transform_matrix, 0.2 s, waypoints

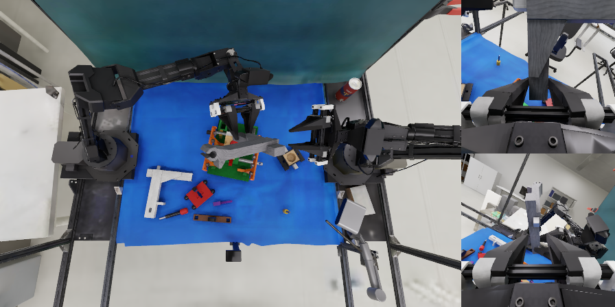R -7 -148 341, -17 97 19, 88 6 47, 30. L 16 -27 284, -94 -20 -28, -30 88 38, 30. Camera -147 15 801, 21 -2 -98, 2 -100 2
right matrix: -0.445 0.879 -0.170 -0.007 -0.243 0.065 0.968 -0.148 0.862 0.472 0.185 0.341; gripper: 0.030
left matrix: -0.173 -0.301 -0.938 0.016 -0.440 0.875 -0.200 -0.027 0.881 0.379 -0.284 0.284; gripper: 0.030

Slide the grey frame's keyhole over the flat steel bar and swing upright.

right matrix: -0.439 0.883 -0.166 -0.006 -0.241 0.062 0.969 -0.149 0.865 0.466 0.185 0.341
left matrix: -0.142 -0.287 -0.947 0.019 -0.449 0.872 -0.197 -0.026 0.882 0.397 -0.253 0.278; gripper: 0.000
